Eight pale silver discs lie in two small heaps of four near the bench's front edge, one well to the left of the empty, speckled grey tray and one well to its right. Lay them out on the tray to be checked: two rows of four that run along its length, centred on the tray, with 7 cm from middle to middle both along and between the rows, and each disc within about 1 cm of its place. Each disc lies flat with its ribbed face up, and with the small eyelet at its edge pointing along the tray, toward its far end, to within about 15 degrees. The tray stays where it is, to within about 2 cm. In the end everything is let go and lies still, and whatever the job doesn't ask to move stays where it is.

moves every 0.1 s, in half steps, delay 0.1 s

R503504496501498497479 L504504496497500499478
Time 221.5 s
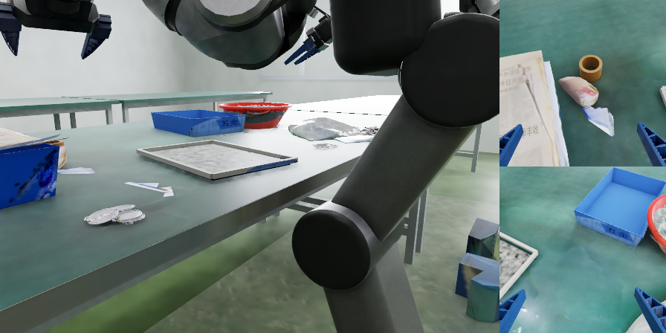C513 R530492532425559531536497593101e622478467 L414493419448558563578502562101e499485354

R506510495501498493479 L508510489495502498479
R512522487501494484487 L520522477485506496488e496480446
R517530480501492479500e533472526 L530530467479508495500e493470428
R522540473502488472500e542462535 L543544452470510493500
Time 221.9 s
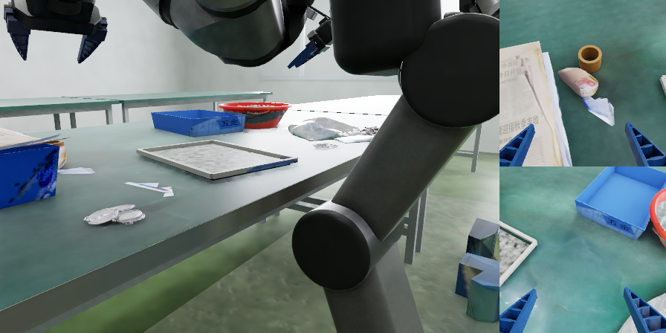C513 R532495530429564530534494594081e623477469 L417495416451563560580505560080e499483349

R530552467503484465500 L550552444466512490500
R531556464501482462500 L553554440465516488500e496456428
R531556464499480462500e527456558 L555554439465518488500e490446422
R530552465500478464500e526446570 L556558434462518487500
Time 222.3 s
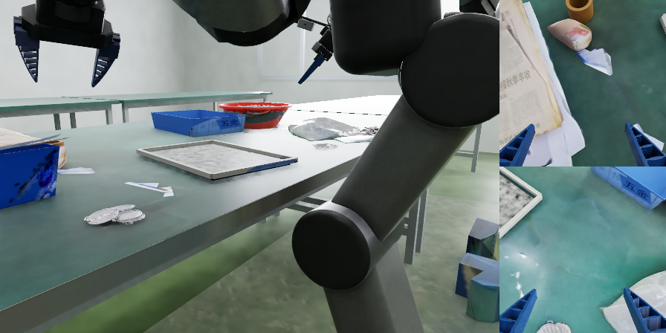C513 R538507523446581522519486597081e629470478 L428507403462580546586513549080e498475335

R536558464499478462500 L558558437466518486500
R536558464496478462500 L556556438468518485500e488448450
R532556466496478464500e489462572 L557556436467518483500e481440449
R530554467494478465500e485456577 L557558431464520482500
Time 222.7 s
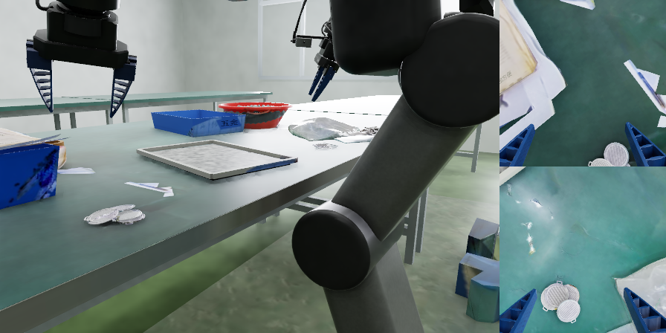C513 R545517517464592515502485599081e630463488 L438517393474591532592513536080e496467326

R535556467493476463500 L557556436466520481500
R531554469492476466500 L556554438471520481500e477454476
R529552468491476469500e461484555 L555554439472520480500e472450476
R524544472491480473500e464478554 L546546444476516483500
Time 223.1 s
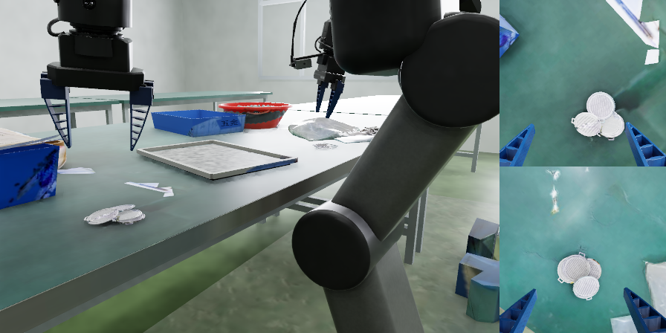C513 R551528510486599506483492598081e625459500 L449528380490599513598508520080e493459321

R521534480494484479500 L539536456479514486500
R513522487496490487500 L524524472487508491500e473470495
R509514491496494491500e480482528 L513514485493506495500e470460493
R504508496497496495500e488478526 L504506489496504497500
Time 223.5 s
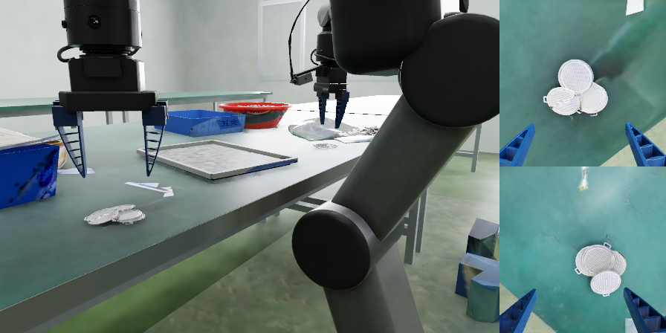C513 R555534506498600500473499596081e619457506 L456534372499600501599501512080e489454319

R502502504 L503502496
hold
hold
hold
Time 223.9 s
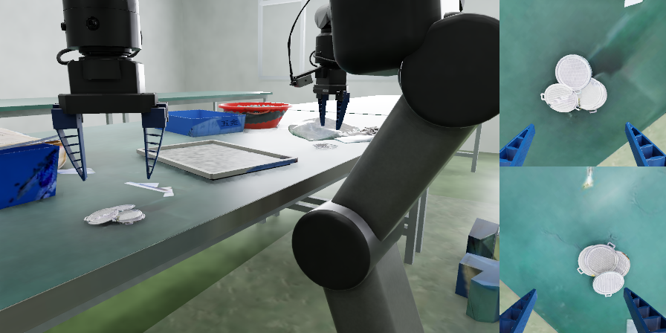C513 R555535506500600500472500596081e618455509 L456535371500600500599500511080e487451319

hold
R503510510500500500475
R505518520500500500475
R514528538500502500485e503470519
R519534551e501460524
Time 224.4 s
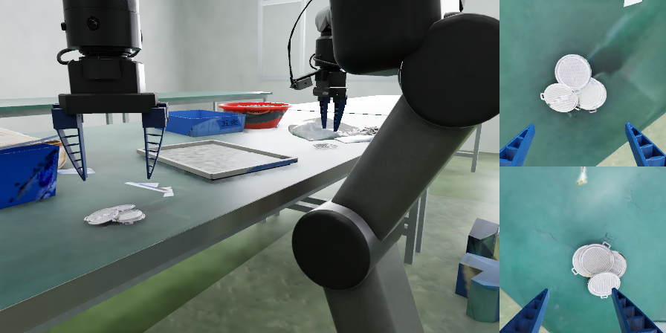C513 R556537509499600499472500596057e618454510 L456535371500600500599500511080e487451319

R520538550
R513542531
R506538513
R501532502e490506503
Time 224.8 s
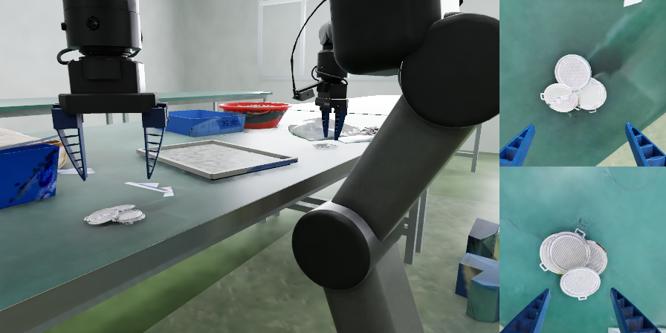C513 R559546517500600500473500596056e618451512 L456535371500600500599500511080e487451319

R497522499e490500507
R501514502
R501506502
hold
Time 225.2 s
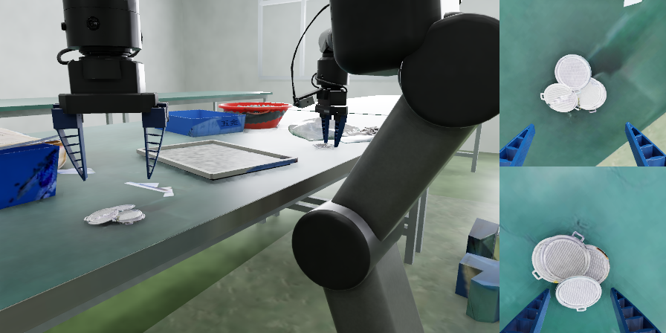C513 R559549517500600500473500596056e617451512 L456535371500600500599500511080e487451319

hold
hold
R499500498500498500479
R500500500500498500479
R500500500500500500487
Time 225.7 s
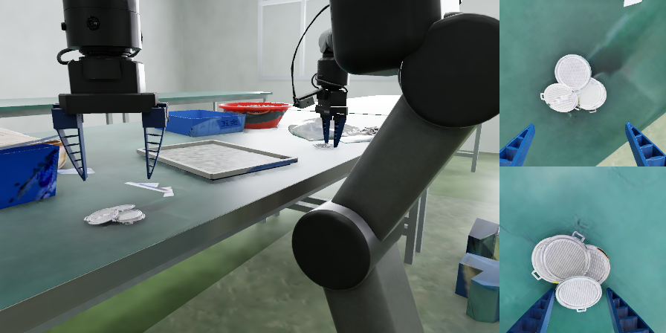C513 R559549517500600500472500596045e617451512 L456535371500600500599500511080e487451319

R498500501500500500494
R498500501500500500494
R498500501500500500494
R498500501500500500504
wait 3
R498488501 L500500500500500500476
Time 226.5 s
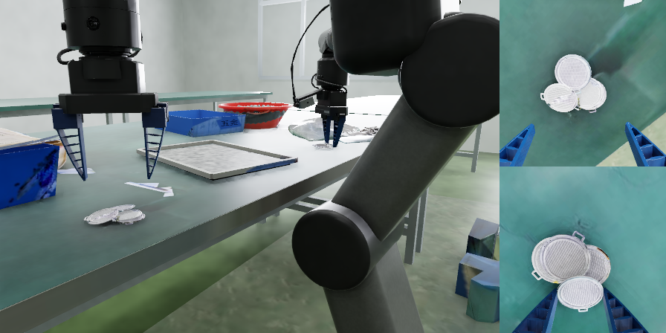C513 R559549517500600500472500596041e617451512 L456535371500600500599500511080e487450319

R500478500 L500500500500500500476
R498462501 L500500500500500500486e479470497
R497452499502498499500 Le472460498
R476450496503484501500 L495500498498510501500
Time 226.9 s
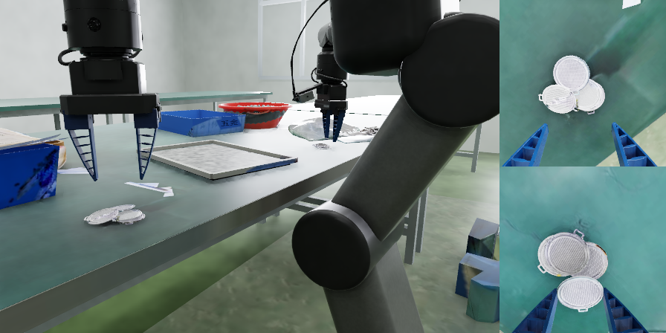C513 R558543517500600500472500596041e616448514 L456535371500600500599500511056e485447318

R457452490501474502500e470474529 L496502500498516501500
R425468484502458504500e442496531 L491504500500522500500e476470505
R404482483504444503500 L488504499500528500500e471464505
R382492474502436504500 L488504495498534501500
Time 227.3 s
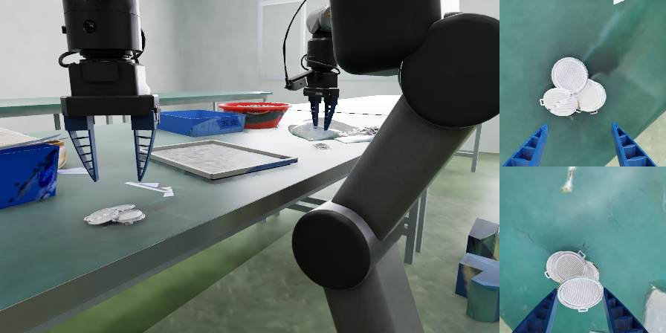C513 R548537514499600501450499587041e609447518 L456535372500600500600500498056e481443319

R370496473503430505500 L491506500500538500500
R365496471503428505500e379516513 L489508501500538500500
R367496470504430504500e376500511 L488506499501538502500
R367494475507428505500 L488506499501538502500e485482505
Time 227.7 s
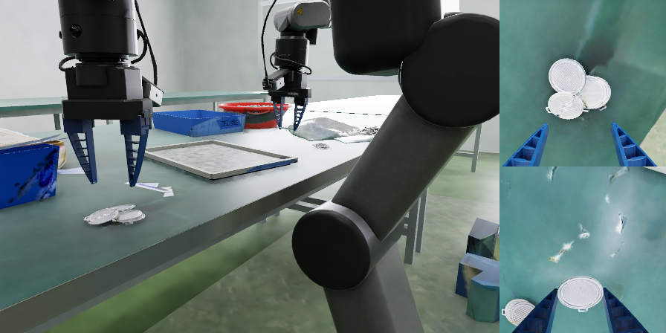C513 R523537508496600501414496551041e588454520 L454537371501600500596500471056e479440320

R368496472506428504500 L487506497498538501500e484484508
R369500471506430504500 L488506499498538501500
R369502469506430504500e379480473 L489506501500538500500
R373506469508432503500e381474463 L488506499500536500500
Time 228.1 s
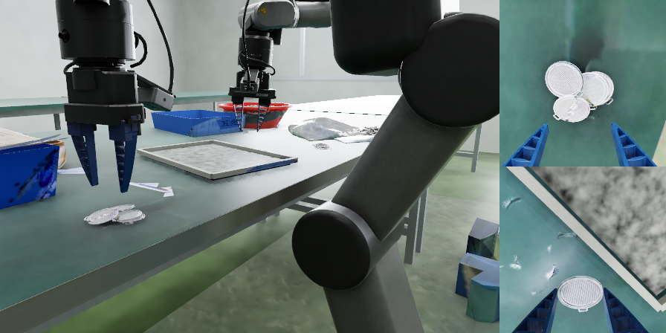C513 R497537502493600502400493500041e564454516 L453538371500600500583500445056e476438320

R375508477511432504500 L487506500501536502500
R395510478507444501500 L489506501501530502500
R415512482505456502500 L490504498498524501500
R443510488503472501500 L491502500498516501500
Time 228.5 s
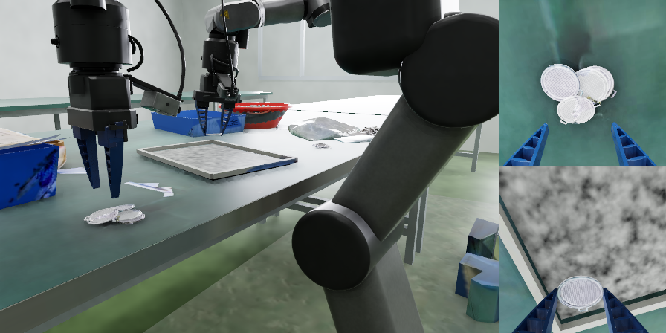C513 R474539497490599503411492455041e544451507 L451539371500600500568500427056e476437321

R467508492503484501500 L493502499500510500500
R486504498502492499500 L496502500
R495500498
R500500500
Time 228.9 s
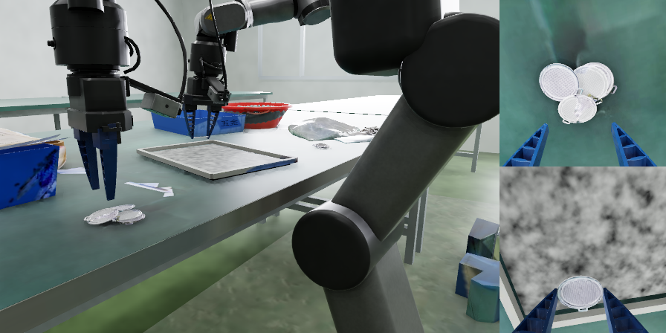C513 R467541496489599503417493445041e538451502 L451540371501600500563500423056e475437321

hold
hold
hold
hold
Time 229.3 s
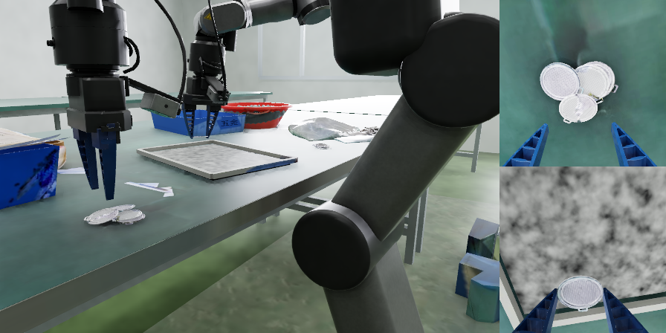C513 R467540496489599503417493445041e538451501 L450540371500600500563500422056e475438321

hold
R501506502 L500510500501504502500
R500510504 L497518499501508502500
R499516503 L499530498500510500500
R499520503501498502500 L498536501499508498500
R498520501 L499532503
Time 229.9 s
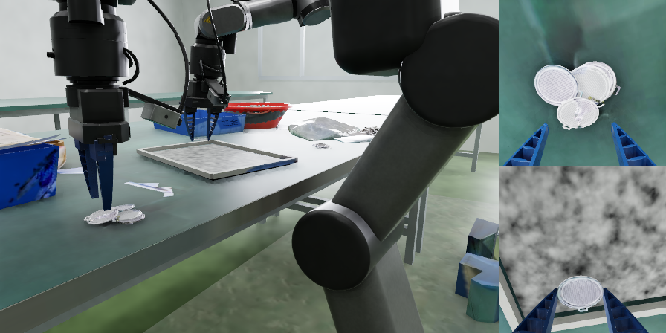C513 R467543497489599503417493445041e537452501 L450544371500600500559500419056e476440322

R501520502 L498524501
R500516500 L498516501
R500512500 L499512503
R497504499 L499506503
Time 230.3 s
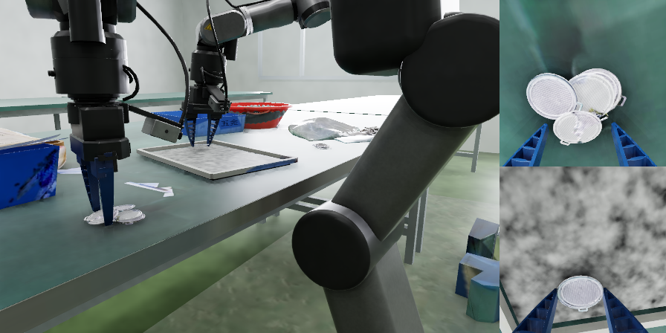C513 R467546497489599504417493445041e537453499 L450549371501600500558499419056e476444323

hold
hold
hold
R498500501500500500515 L500500500501502502479
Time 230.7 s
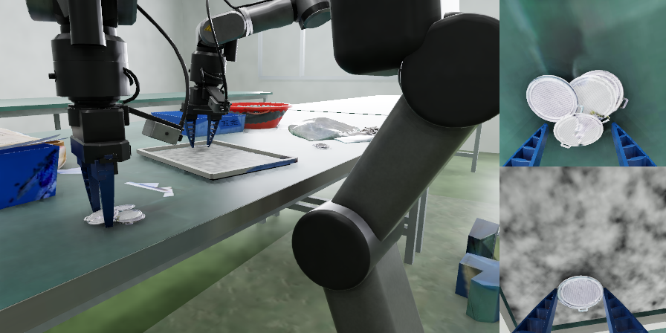C513 R467547497489599504417493445041e537453499 L450549371500600500558500418056e476445323

R498502501500500500515 L500500500501502502479
R498502501500500500511 L503500496500500500488
L501500497499500498494
L501500497499500498494
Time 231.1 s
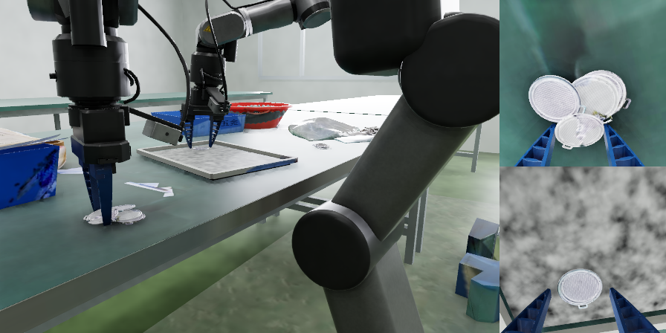C513 R467547497489599504417493444055e537453498 L450549371500600500557500418041e476445323

L501498497498498501494
L502500499500500500504
hold
hold
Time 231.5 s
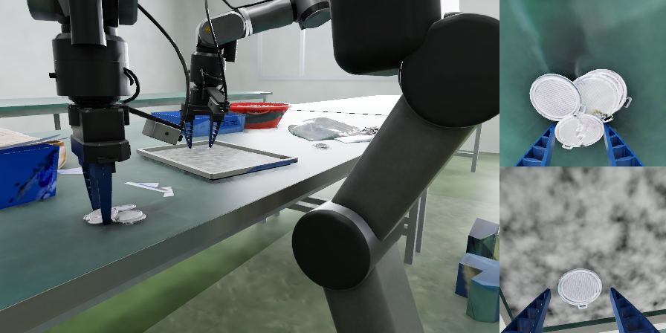C513 R467547497489599504417493444055e537453498 L449549371500600500557500418041e476445323

hold
hold
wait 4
R500490500 L499488498
R500482500 L500478500
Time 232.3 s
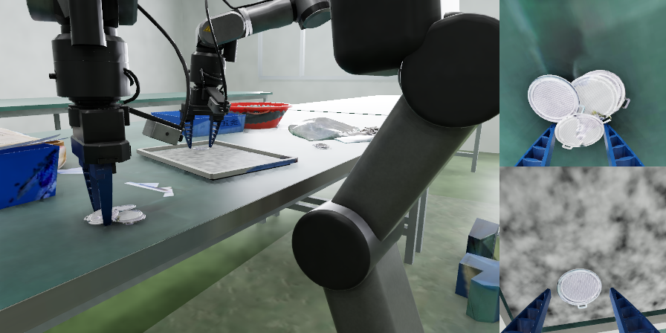C513 R467547497489599504417493444055e537453499 L450549371500600500557500418041e476444323

R503468501 L498462505
R505460502 L499452507
R521458505 L498448528501506502500
R535462507 L500452549502512504500
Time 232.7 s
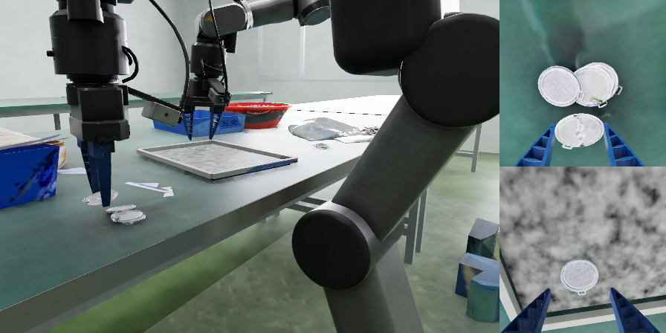C513 R468540497489599504417493444055e539451503 L450541372500600500557500418041e475440323

R560478513500500496500 L501468587506518504500
R577490515 L500484607507524505500
R595498520499500494500 L504494634509530504500
R606502521499500494500e572476556 L505496645507532505500
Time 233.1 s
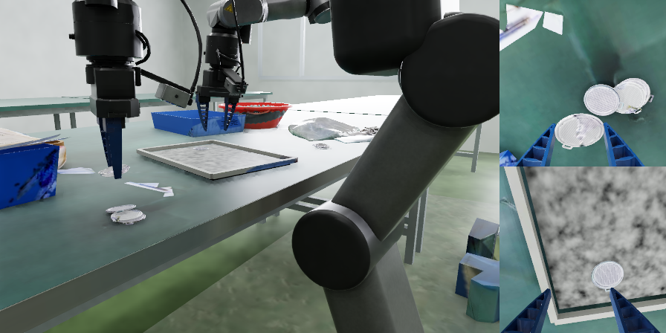C513 R480536499491600503417494444055e549448512 L450536388498600502545503411041e470444330

R611504521499502494500e575470552 L503496650508532507500e455544603
R610502523501500493500 L502496648508532507500e455526607
R608502520499500494500 L501496645506532508500
R608504520500500496500 L503496646506534508500
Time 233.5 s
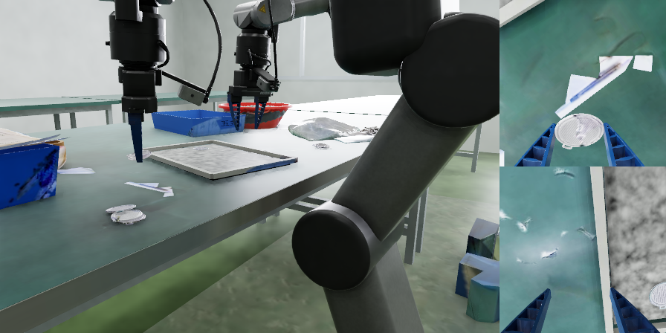C513 R503536503495600503417497445055e566443522 L451536420495600508521509403041e463454352

R608504520500500496500 L506496647506534508500
R610502519499500494500 L503494646506532508500e481494623
R610504519501500493500 L505498645506530508500e486482625
R610508519501500493500 L500498643504532509500
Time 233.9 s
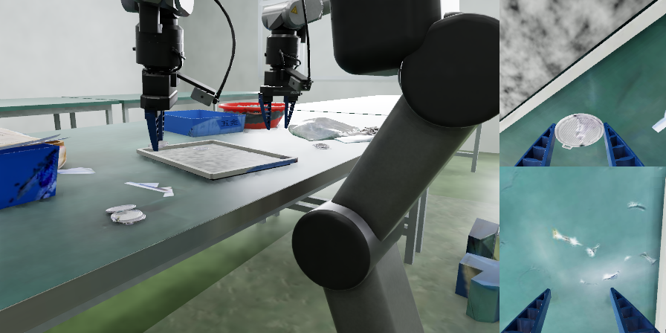C513 R524536508498600503417500444055e582438526 L452537449492599514498513401041e461457376

R609512517499500494500 L508504641504532509500
R607514518499500494500 L507506640504530509500
R592514514499502494500 L506508615504524509500
R577514511 L503508597504518507500
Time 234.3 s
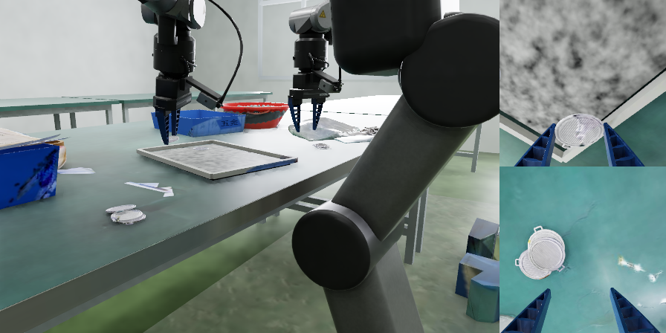C513 R544538511501600502417502445055e595432527 L453538475490598518476516404041e465456398

R551510508 L502508562501514506500e527486563
R536508505500500496500 L504502543502508504500
R516504501 L498500519
R509502500 L503498510
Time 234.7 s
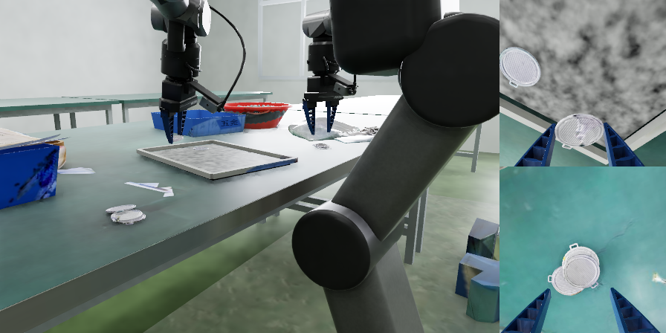C513 R550540512503600502417503445055e600430527 L453540484489597520470516406041e469454407

R504500500 L504498503
R504500500 L504498504
L502498504
L502498504
L502498504
L502496504
L504496503
L504498503
hold
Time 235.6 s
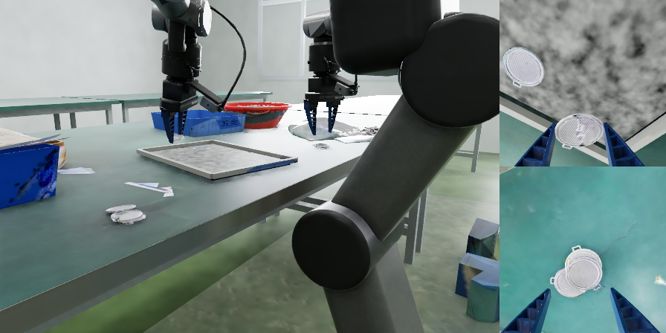C513 R551540512503600502417504445055e600430527 L453540484489597520469516406041e469454408

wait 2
R497510499500496500500 L500504500
R496518497502492499500 L502508499
R496528497501492497500 L504516498498502501500
R496532496501492497500 L505522497
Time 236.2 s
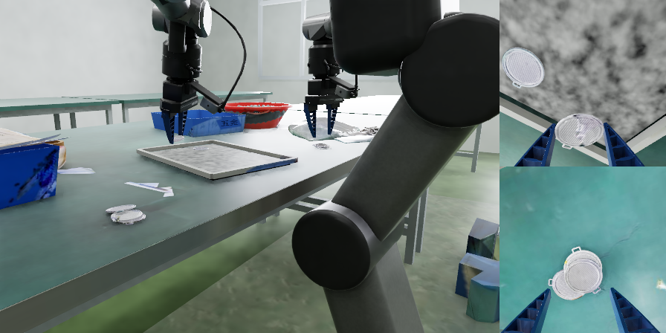C513 R551542512503600503419505442055e599432526 L453541484488597520469515406041e469454408

R497530499 L504522498
R501526497 L501522497
R500518500 L502516499
R499512498 L502512499
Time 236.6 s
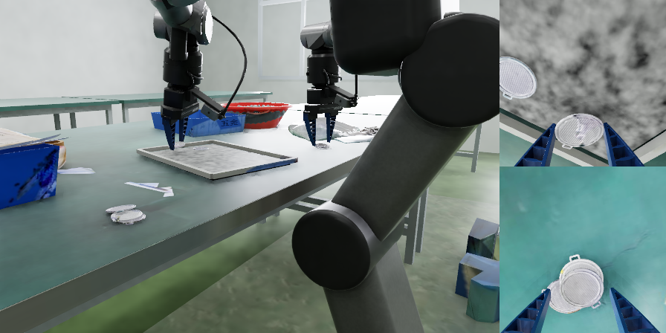C513 R551548512505600504420506440055e597436526 L454545484488597519469515406041e471456409

R497506499 L502506499
hold
hold
hold
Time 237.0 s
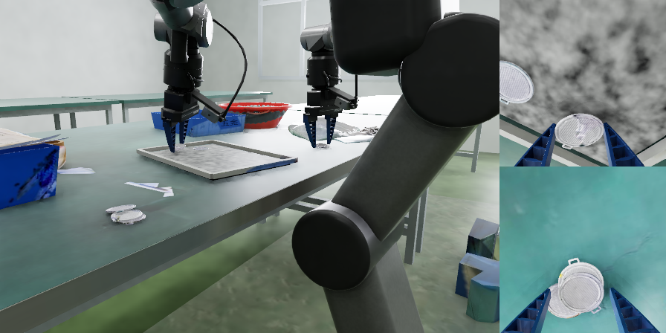C513 R550549512504600504420506440055e596437526 L454546484488597519468515406041e472456409

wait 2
R498500501500500500480 L500500500500500500515
R500500500500500500480 L500502500500500500515
R500500500500500500487 L500502500500500500510
R500500500500500500494
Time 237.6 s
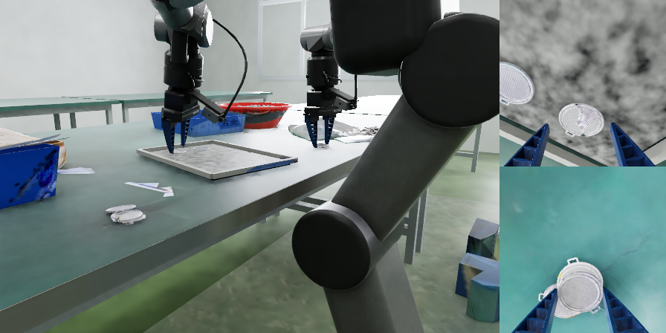C513 R550549512504600504420506440041e596437526 L454546484488597519468515406055e472456409

R500500500500500500494
R500500500500500500494
R500500500500500500504
hold
R500490500 L500492500
R500480500 L500484500
R497462499 L497470499502498499500
